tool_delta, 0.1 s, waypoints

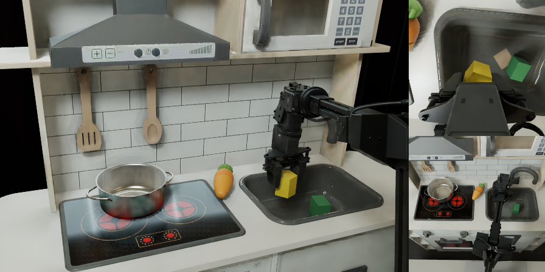R 161 356 675, -1 100 -1, 90 1 43, 37. Camera 455, 1 38 92, 100 -3 0

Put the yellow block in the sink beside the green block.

R505518567500503501463
